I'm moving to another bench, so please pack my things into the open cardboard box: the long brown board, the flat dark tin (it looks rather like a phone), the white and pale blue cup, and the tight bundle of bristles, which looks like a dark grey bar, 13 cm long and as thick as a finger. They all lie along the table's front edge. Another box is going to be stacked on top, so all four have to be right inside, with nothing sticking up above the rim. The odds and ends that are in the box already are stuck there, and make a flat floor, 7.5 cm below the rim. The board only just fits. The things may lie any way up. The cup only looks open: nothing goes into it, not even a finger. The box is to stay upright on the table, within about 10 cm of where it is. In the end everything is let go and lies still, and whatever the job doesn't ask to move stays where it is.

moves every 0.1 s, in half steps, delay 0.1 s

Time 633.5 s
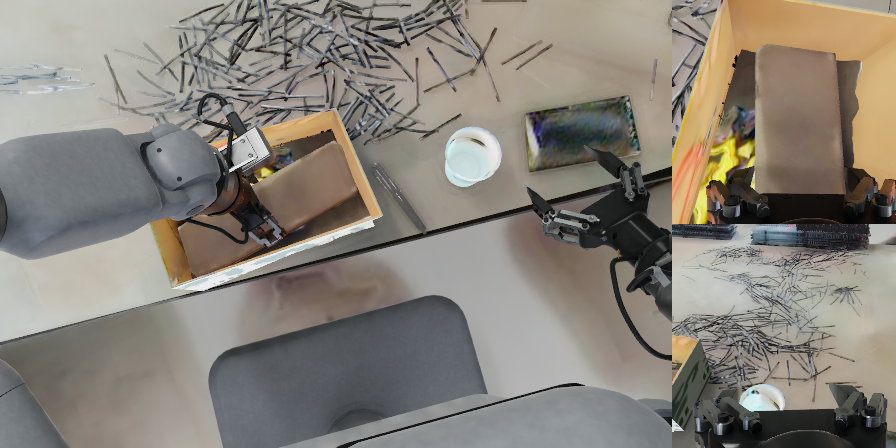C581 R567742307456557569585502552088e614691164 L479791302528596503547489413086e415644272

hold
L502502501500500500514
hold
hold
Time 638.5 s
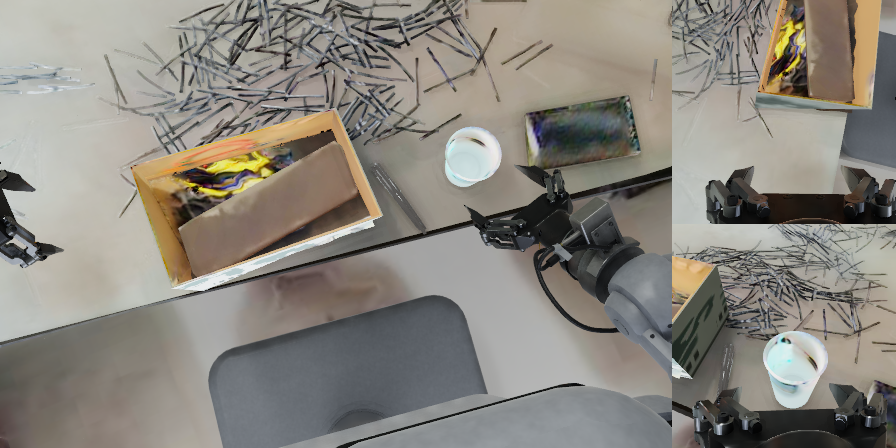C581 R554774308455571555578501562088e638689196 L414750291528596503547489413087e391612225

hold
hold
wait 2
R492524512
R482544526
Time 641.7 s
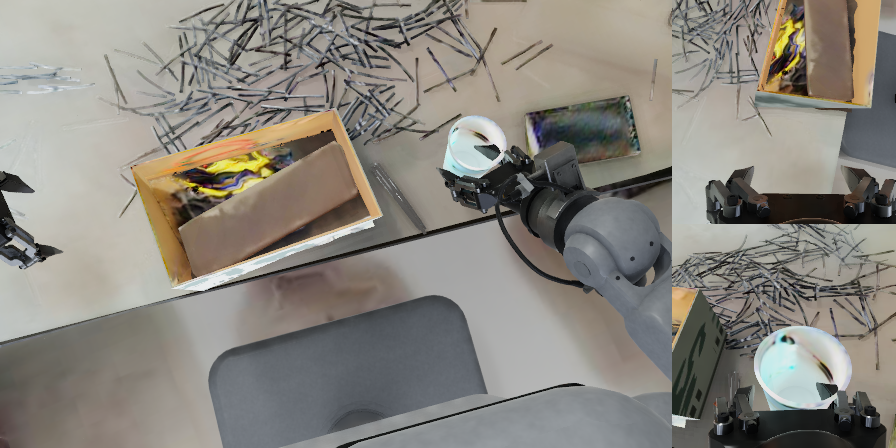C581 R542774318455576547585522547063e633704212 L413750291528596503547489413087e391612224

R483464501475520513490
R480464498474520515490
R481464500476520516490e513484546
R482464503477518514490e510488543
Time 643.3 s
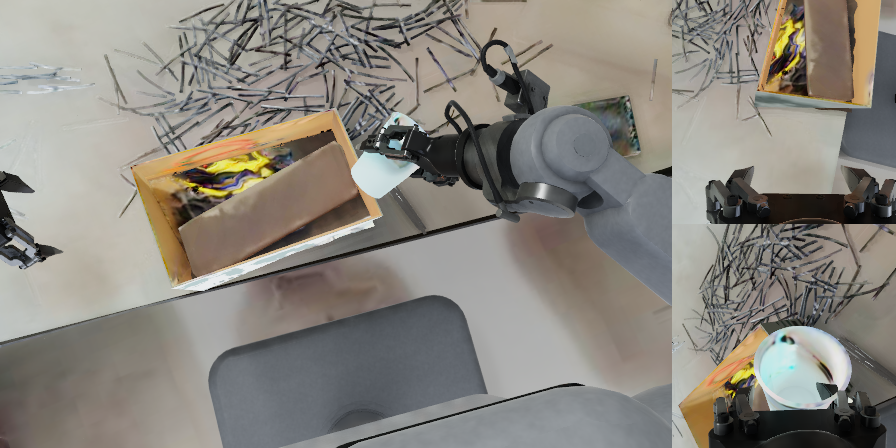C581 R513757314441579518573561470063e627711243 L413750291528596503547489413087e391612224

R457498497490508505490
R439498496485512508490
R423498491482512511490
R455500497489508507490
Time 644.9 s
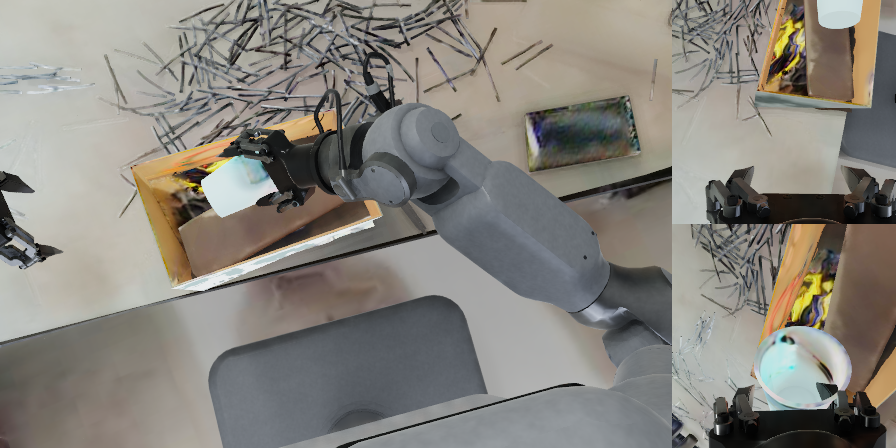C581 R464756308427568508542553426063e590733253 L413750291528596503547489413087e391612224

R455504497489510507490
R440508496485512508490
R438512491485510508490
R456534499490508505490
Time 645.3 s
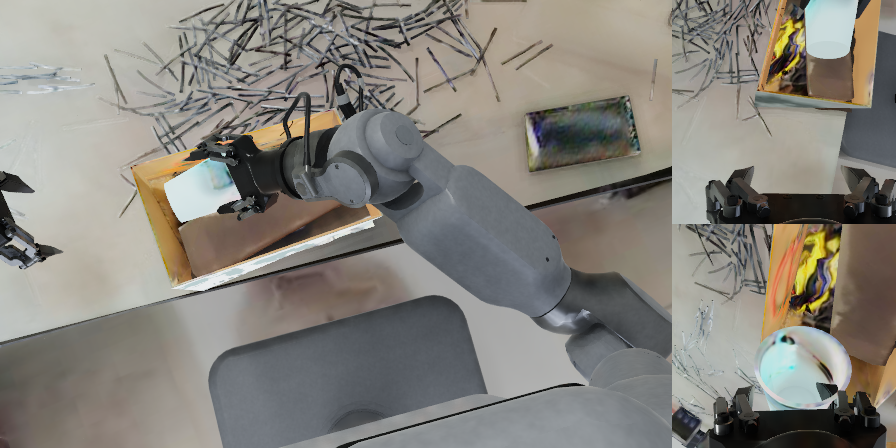C581 R453757306424565507534548419063e582736251 L413750291528596503547489413087e391612224

R470558503492506504490
R485548500496504501490e501500498
R496548501e510498503
R498552506
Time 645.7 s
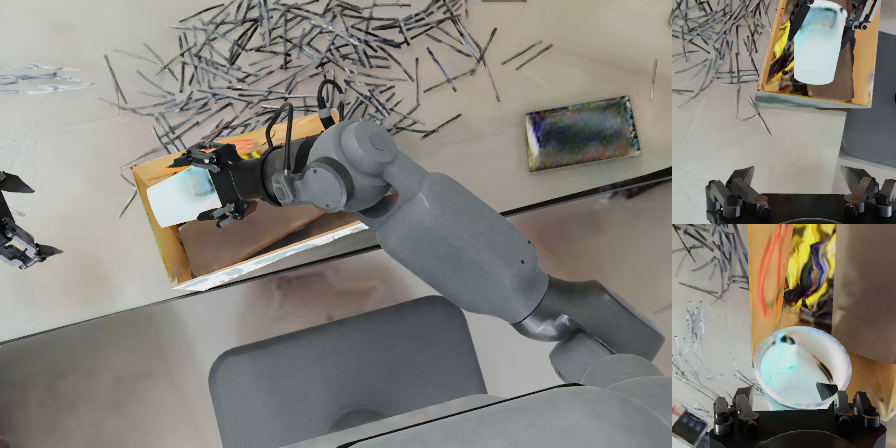C581 R449766307423563508530547417063e579737249 L413750291528596503547489413087e391612224

R499560502
R500536500
R497528501
R497526503
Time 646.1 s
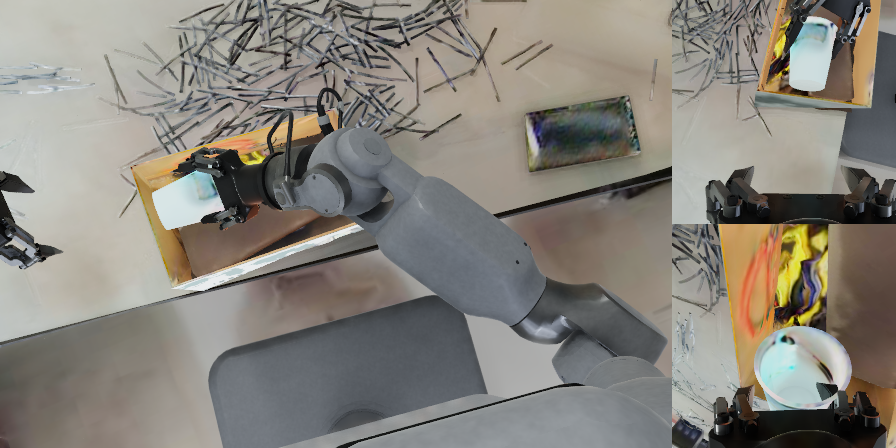C581 R449774307423563507530546417063e579737248 L413750291528596503547489413087e391612224

R500532500
R499524502e504498508
R497520501e505496510
R499516502
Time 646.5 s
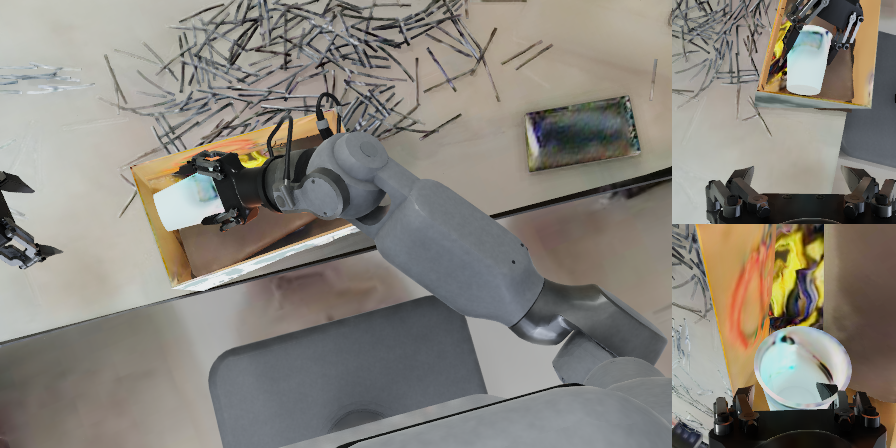C581 R449779307423563507530546417063e579737248 L413750291528596503547489413087e391612224

R498514499
R498514499
R498516499
R498512499
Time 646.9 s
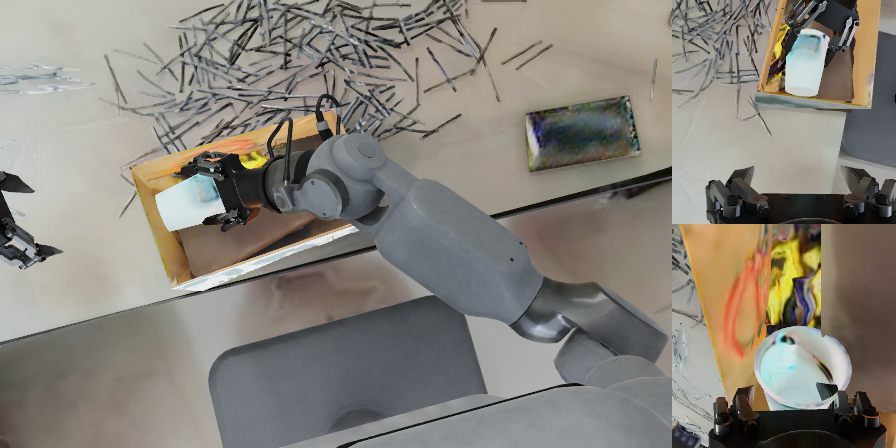C581 R449782307423564507530546417063e580737249 L413750291528596503547489413087e391612224

R498506499
hold
hold
hold
R498500499500500500514
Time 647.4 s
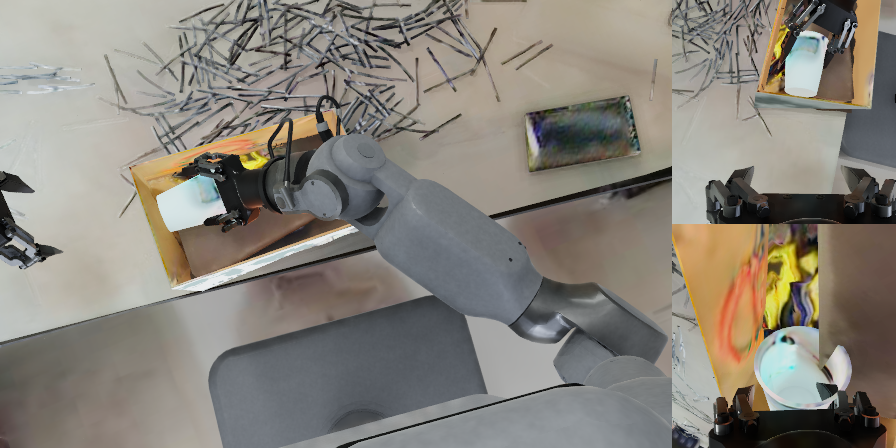C581 R449783307423564507530546417063e579737249 L413750291528596503547489413087e391612224

R498500499500500500511
R498500499500500500509
hold
hold
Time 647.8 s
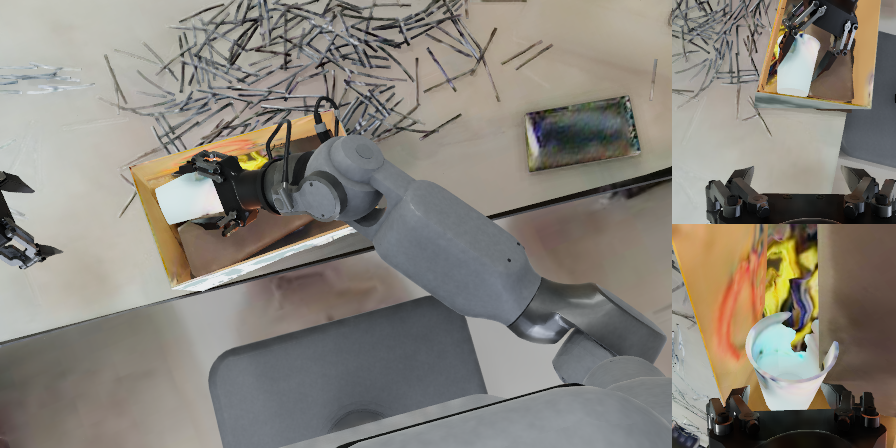C581 R448783307423564507530546417072e579737249 L413750291528596503547489413087e391612224

hold
hold
R519484500
R536468499
R535444494
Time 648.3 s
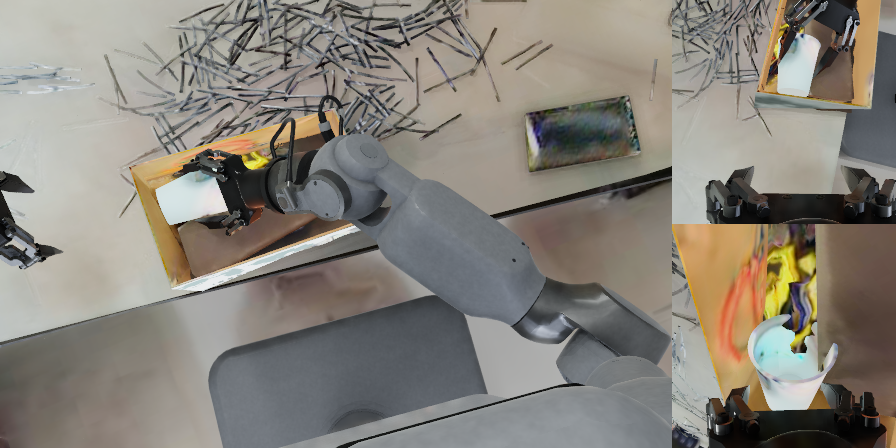C581 R451781307424564507530546416072e581737249 L413750291528596503547489413087e391612224

R528428492
R525410495
R526404498501500498500e501498503
R539426508502504494476e505500497
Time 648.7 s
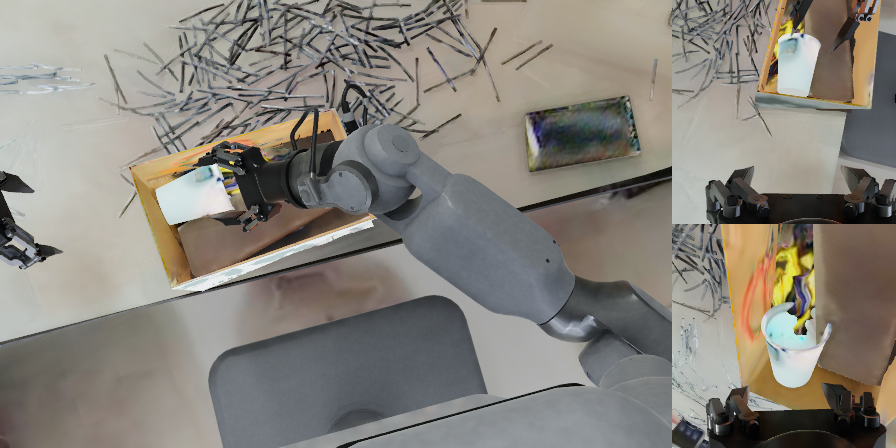C581 R458767306424565507531545416072e587735249 L413750291528596503547489413087e391612224

R553452512504506495476
R555480511502506492483
R557488511501506490495
R565492514501506490500
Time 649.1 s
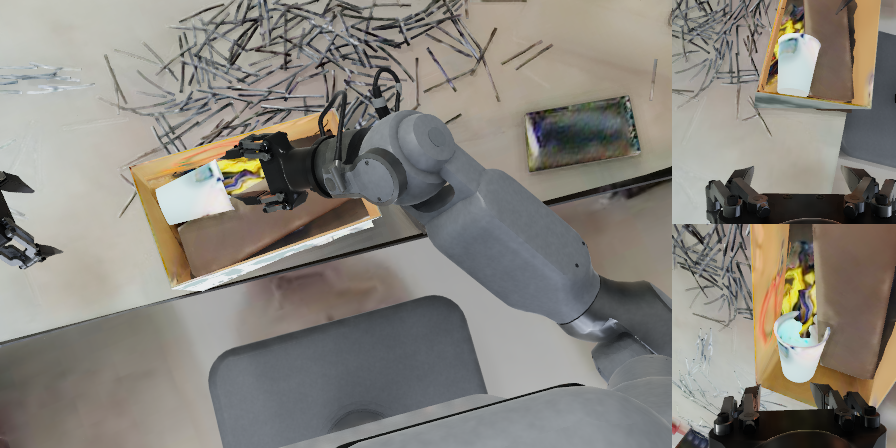C581 R469759309429569511529544415049e592733249 L413750291528596503547489413087e391612224

R571492520504508489500
R543496509502506492500
R541496509502504492500
R560498510501506490500
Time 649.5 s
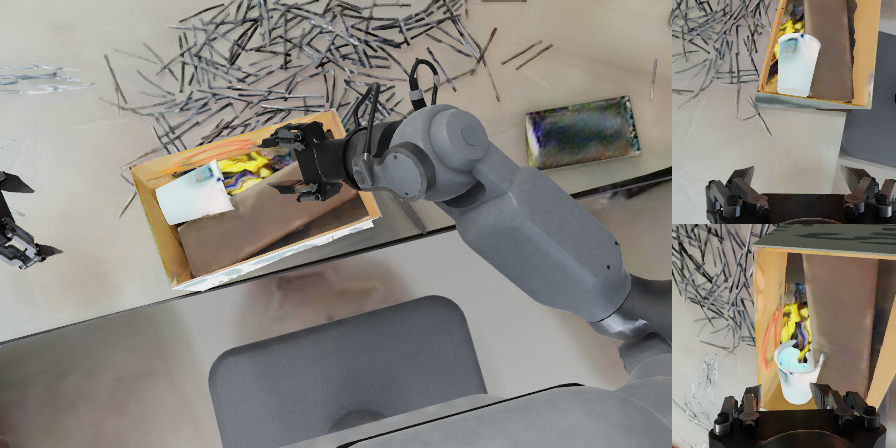C581 R481758312434574516528543415049e598730249 L413750291528596503547489413087e391612224

R572494518502508488500
R543496509500504494500
R543496509502506494500
R560498510501506490500
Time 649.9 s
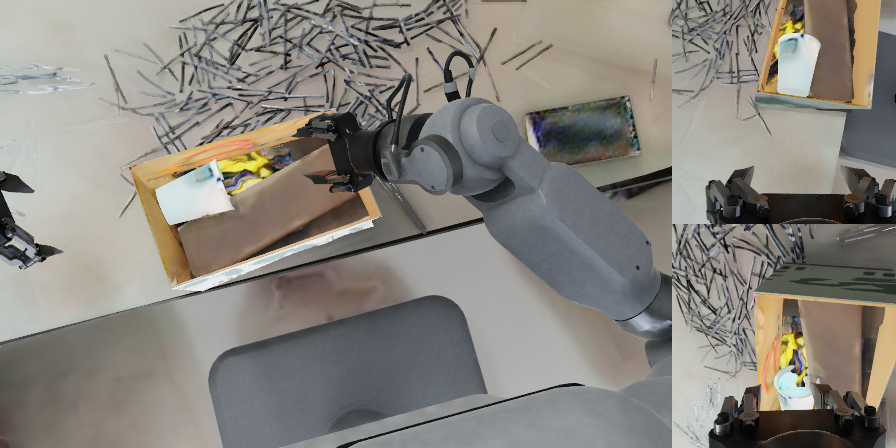C581 R492757316440577520526543413049e605727249 L413750291528596503547489413087e391612224

R571496516502508488500
R543496511502506492500
R544496507500504492500
R560496510501506490500
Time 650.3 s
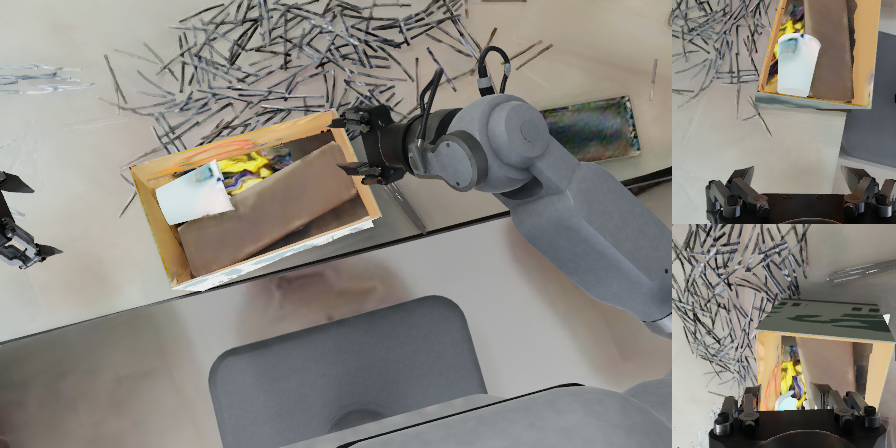C581 R504757318447581523526542413049e611723249 L413750291528596503547489413087e391612224

R572494518502508488500
R544498507500504494500e530474503
R543496509500504494500e531474501
R559498512501506490500
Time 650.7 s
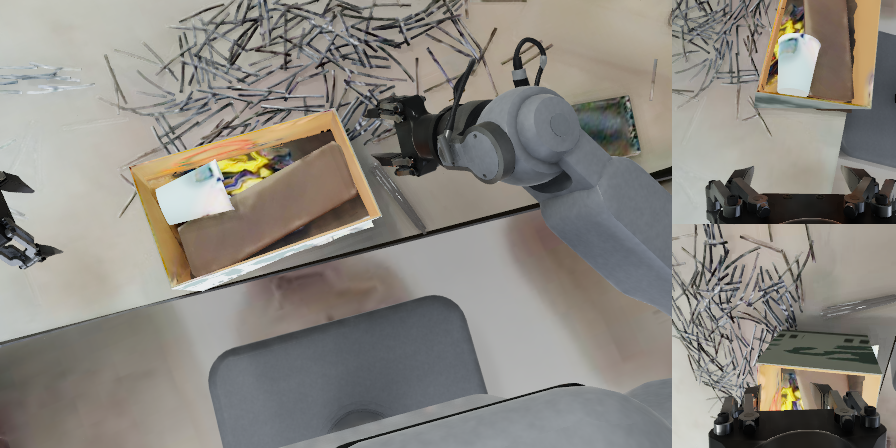C581 R515756322453584526524541412049e617719248 L413750291528596503547489413087e391612224

R571496516502508488500
R544498505500506492500
R542498507500506492500
R557498511501506490500
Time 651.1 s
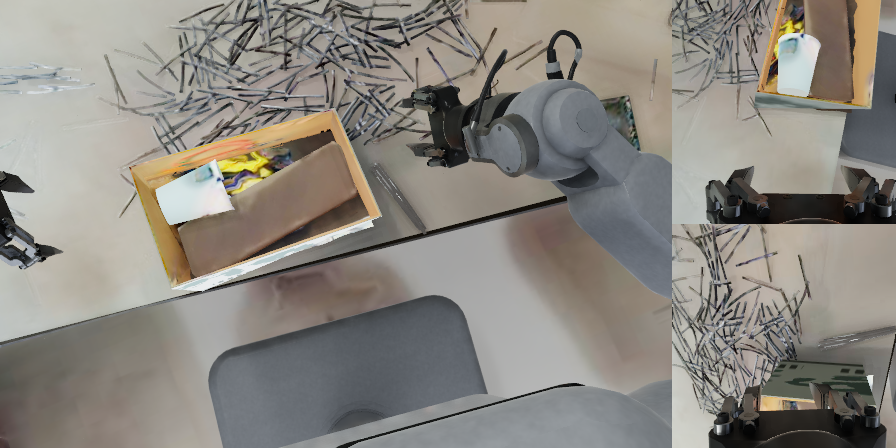C581 R527755324460587529523540411049e623714248 L413750291528596503547489413087e391612224

R572496518502508488500
R544498507500504492500
R544498507500504494500
R560498510501506490500e531466493
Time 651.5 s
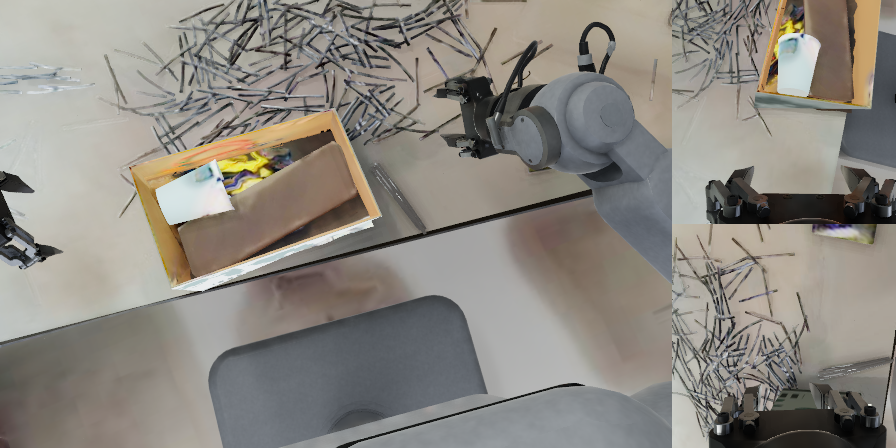C581 R538755328467589532521540411049e628709246 L413750291528596503547489413087e391612224

R572496516502508488500e533460494
R543498509500506494500
R545500510500506492500
R561500513501508490500
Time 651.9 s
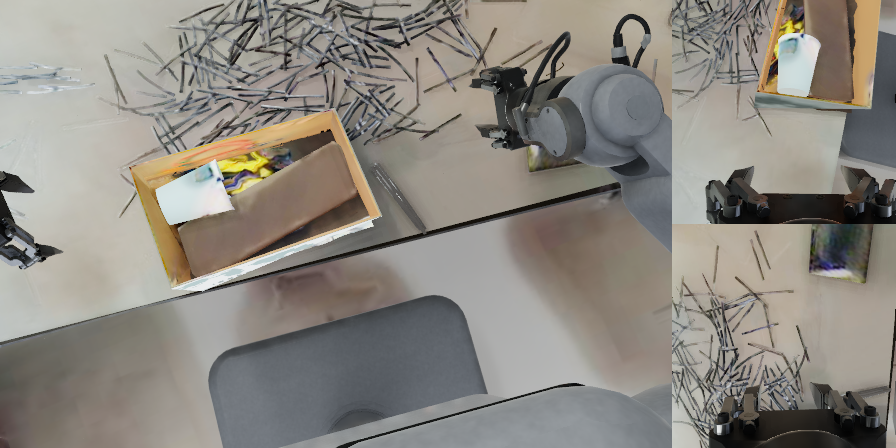C581 R550754330475591534520539410049e632703245 L413750291528596503547489413087e391612224

R574498517502508488500
R545500510500506492500
R543504511500506494500
R558508516500506492500
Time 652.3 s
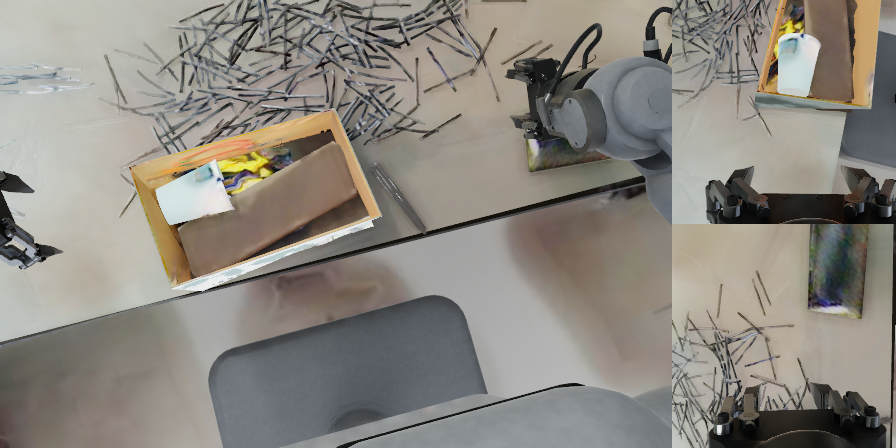C581 R561754334483591536518539410049e636699243 L413750291528596503547489413087e391612224

R565510520501506490500
R558522522499506491500
R559532527500506494500
R553532525500504494500
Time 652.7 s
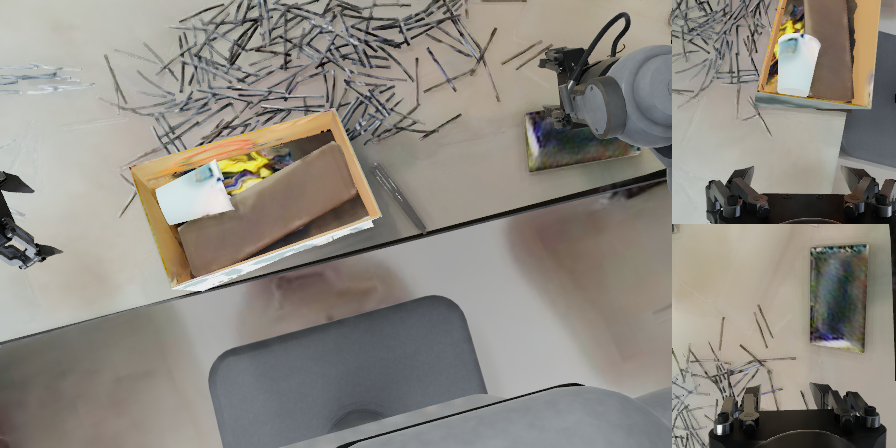C581 R573757339489592538516539409049e637696242 L413750291528596503547489413087e391612224

R545542522
R540550527499502497500
R538556524
R532558527
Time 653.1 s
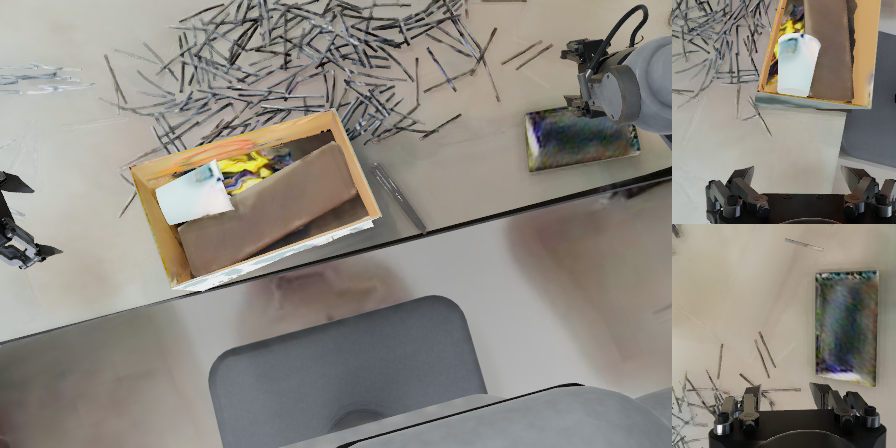C581 R582766344492592537516538409049e637698241 L413750291528596503547489413087e391612224

R530560530
R528560525
R520540517
R515532513
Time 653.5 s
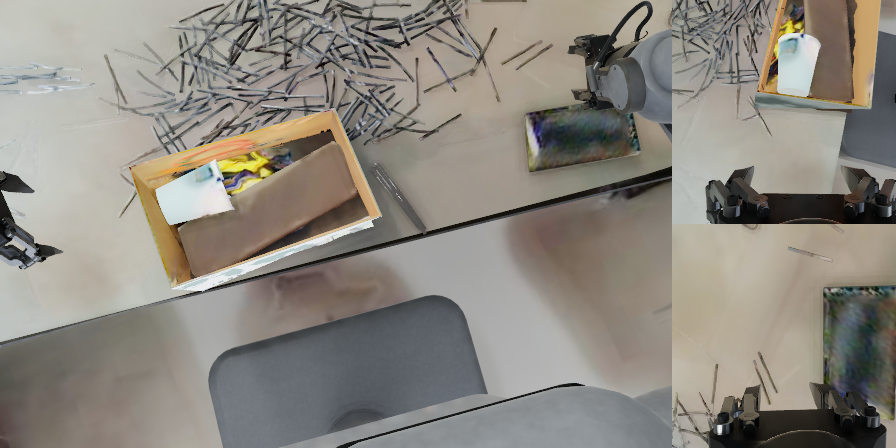C581 R587777349492592537516538409049e634702242 L413750291528596503547489413087e391612224

R514530517
R515532513e484524499
R511526512e484522499
R508520509
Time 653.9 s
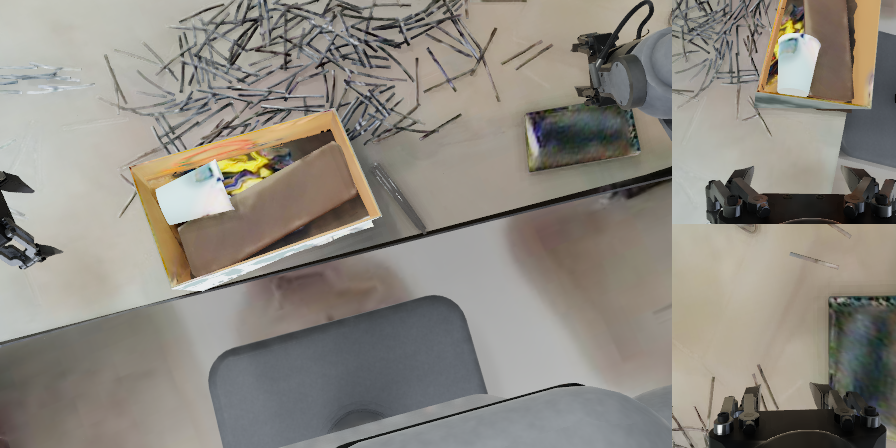C581 R590782352492592537516538409049e632704243 L413750291528596503547489413087e391612224

R508514509
R505514506
R503512503
R503512503
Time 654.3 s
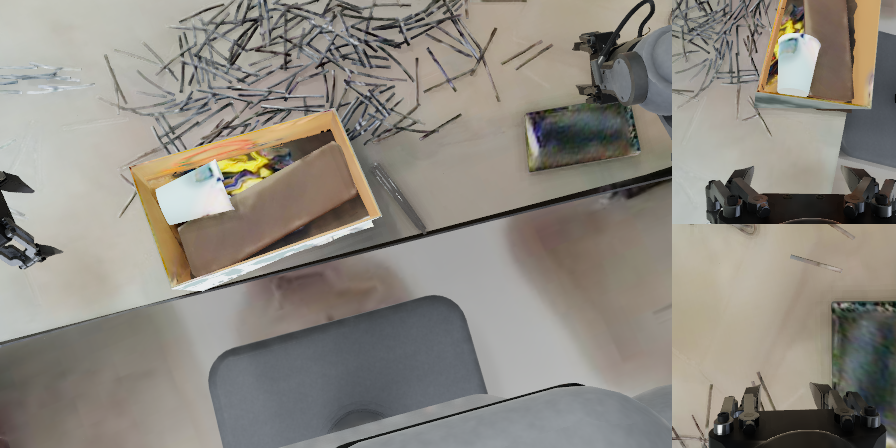C581 R591785354492592537516538409049e631706243 L413750291528596503547489413087e391612224

R503512505
R503510505
R501506503
hold
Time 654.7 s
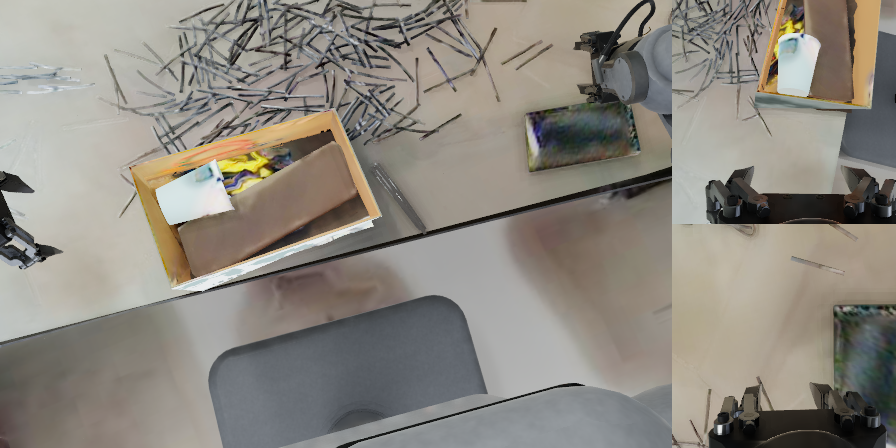C581 R592786355492592537515538409049e630707243 L413750291528596503547489413087e391612224

hold
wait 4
R501522498
R501544498
R502554488
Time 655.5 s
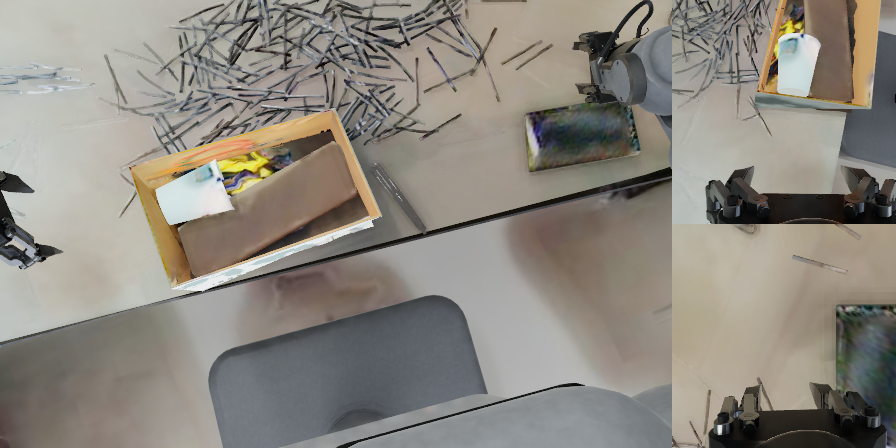C581 R591790355492592538516539409049e630708243 L413750291528596503547489413087e391612224

R505548483
R509528459
R511514437
R512502428
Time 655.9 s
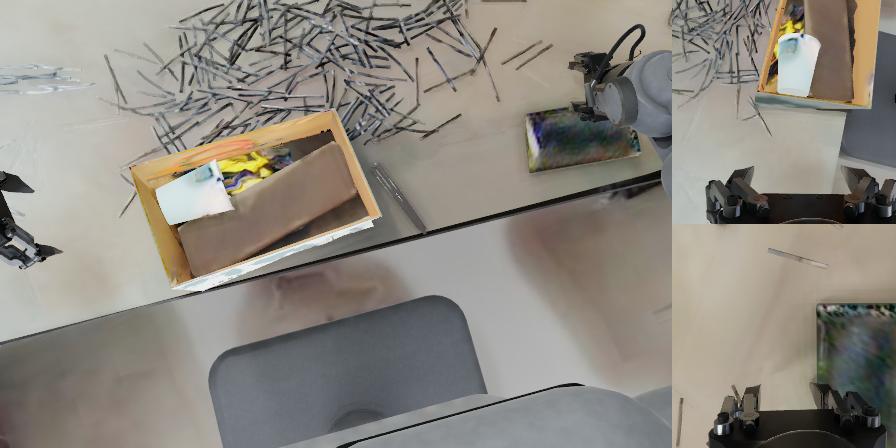C581 R593797348492592538516538409049e630708237 L413750291528596503547489413087e391612224

R510500428e521482438
R508498442e514488448
R505500456
R504500474
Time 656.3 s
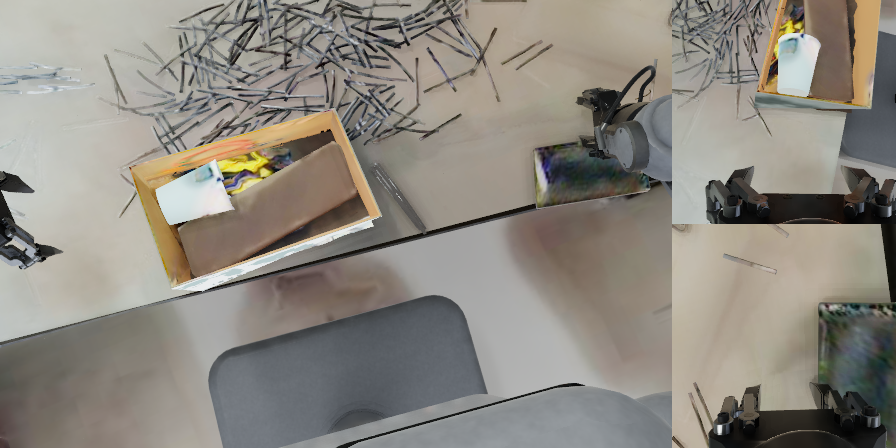C581 R595797337492592538516538409049e634705228 L413750291528596503547489413087e391612224

R503500484
R500472492515494507500
R500446492527490515500
R505460464529488515500
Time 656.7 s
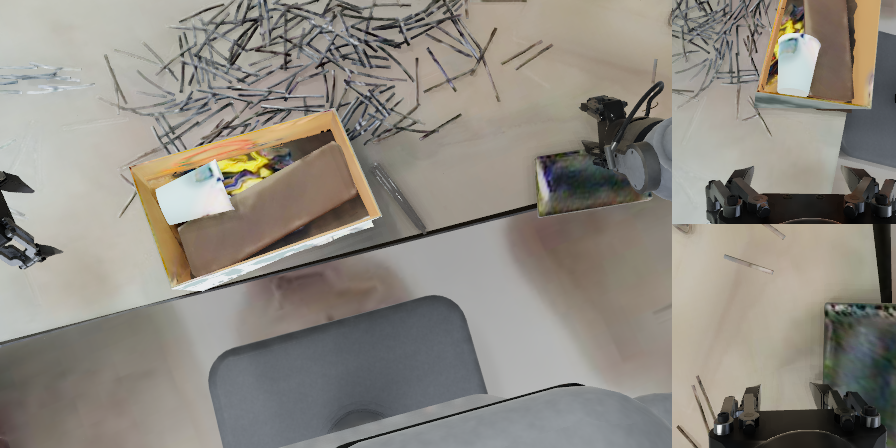C581 R595791335486587546517548414049e636701218 L413750291528596503547489413087e391612224

R511480445529488515500
R513498424526488517500e482476375
R519500426526490517500e473478385
R519502424526490517500
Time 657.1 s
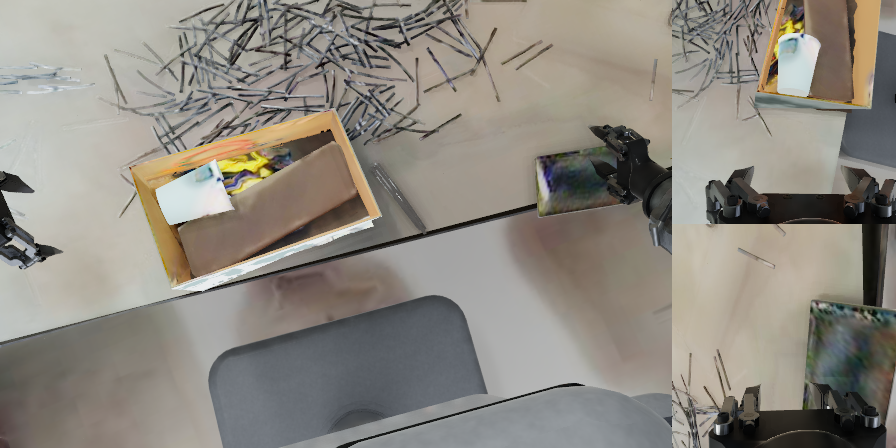C581 R595787324470572563517569429049e635694196 L413750291528596503547489413087e391612224

R523504426527490515500
R524506424526490517500
R523508426526490517500
R521510454512496508500
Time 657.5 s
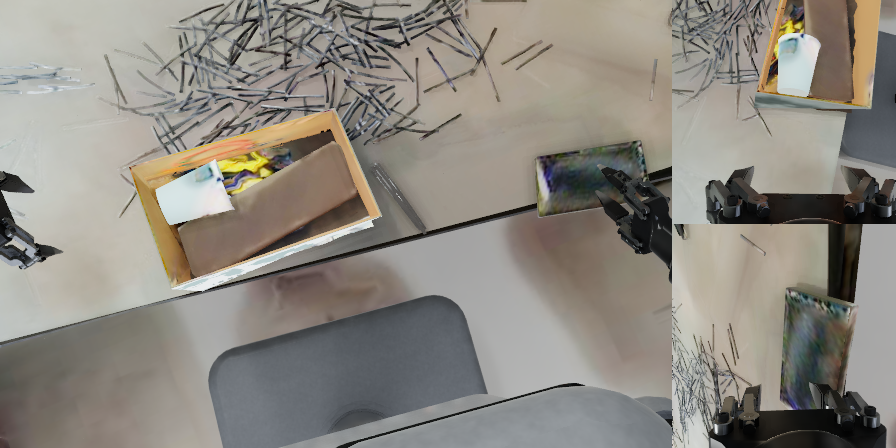C581 R598785310455551573513585449049e630691183 L413750291528596503547489413087e391612224

R520522462512496508500e512488510
R514516469522492511500e521496527
R523536461510494507500
R519532481508496507500
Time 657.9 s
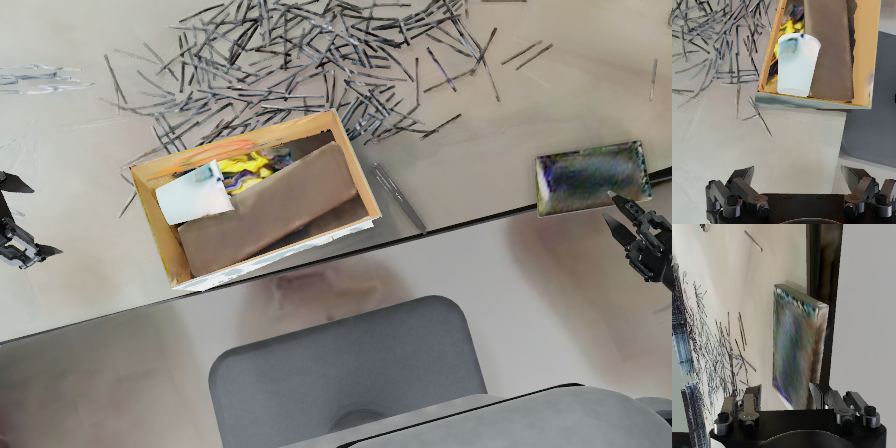C581 R600789302449540576509590458049e631691185 L413750291528596503547489413087e391612224

R516526497511496505500e517514541
R516528495507496504500e521506546
R514524494506496502500
R510518495506498502500
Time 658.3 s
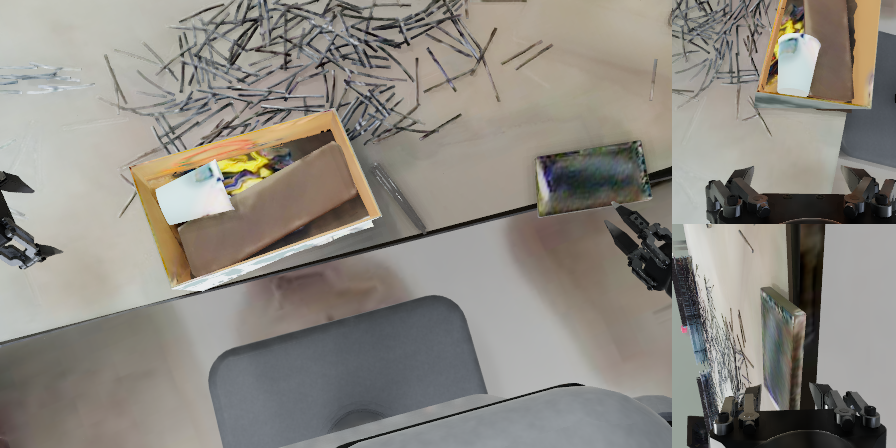C581 R602793302445533577507593465049e633693190 L413750291528596503547489413087e391612224

R509516497e511504531
R508514496503498503500e516500536
R507514498506496502500
R508516496
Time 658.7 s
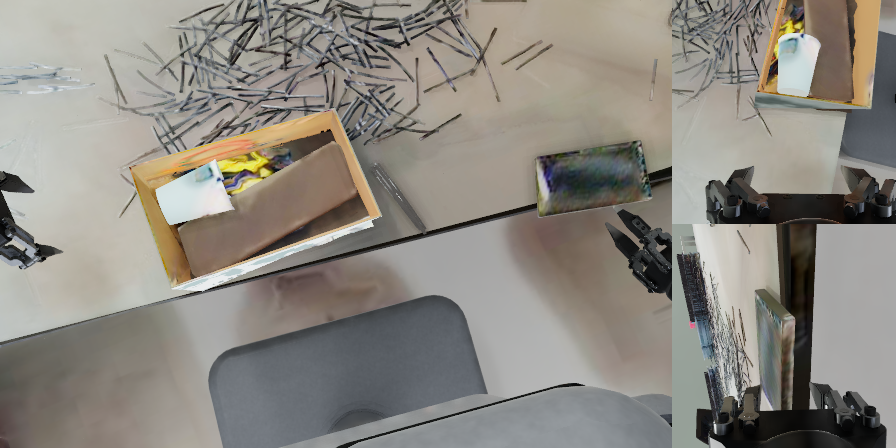C581 R603795301443529577505595469049e634695195 L413750291528596503547489413087e391612224

R507510498e505502516
Re508496515
hold
hold
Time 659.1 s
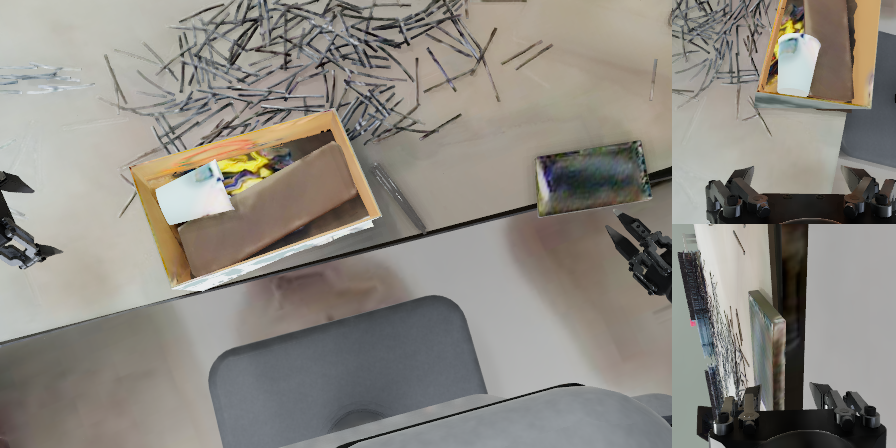C581 R604797301443528577505595469049e635696198 L413750291528596503547489413087e391612224

hold
R501498503
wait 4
R492502512
R482504524
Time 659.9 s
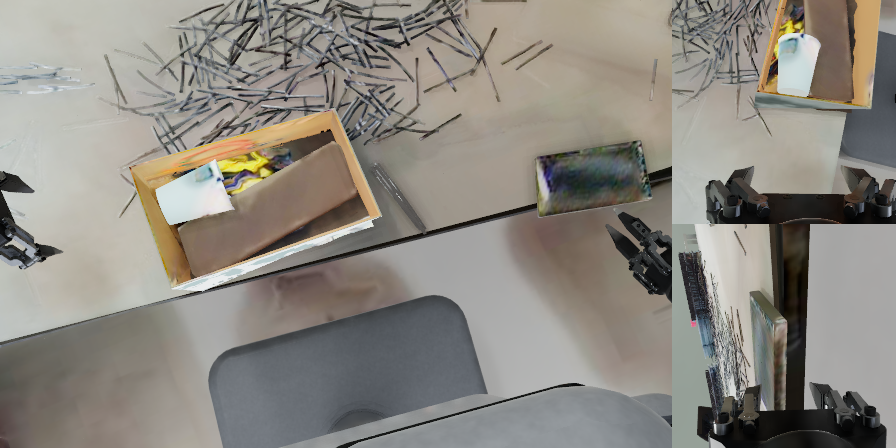C581 R604797301443529577506595469049e635696198 L413750291528596503547489413087e391612224

R475500534
R473502532e503508524
R473502532e506506529
R472504529
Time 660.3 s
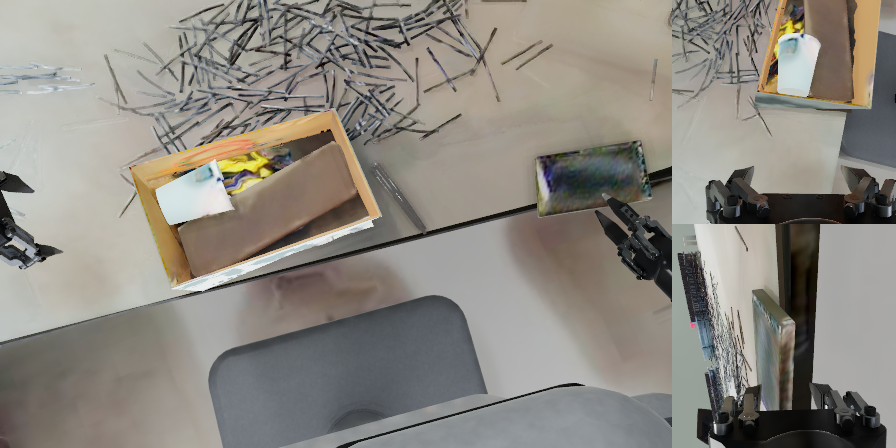C581 R599798308444529578506595469049e635698201 L413750291528596503547489413087e391612224

R482500517501500503460
R494500506501500503460
R498502499499500502463
R499504497498500499480
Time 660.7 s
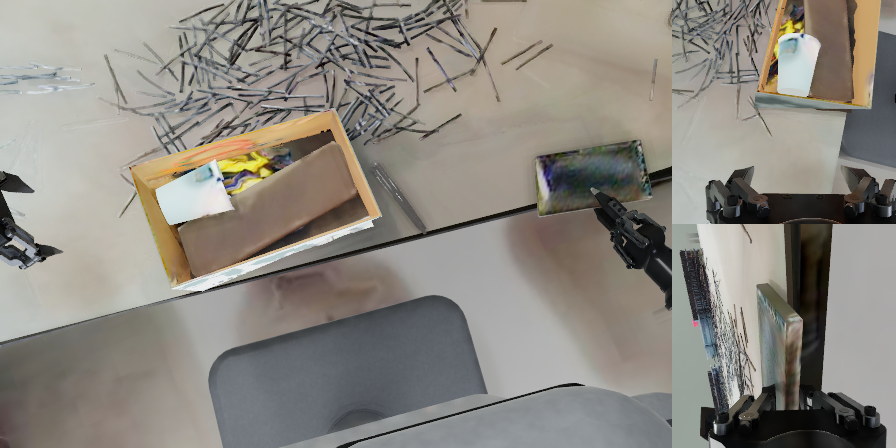C581 R597797311443527578504595470021e635699203 L413750291528596503547489413087e391612224

R499506496498500499480
R499506496498500499480
R501490498
R499476502
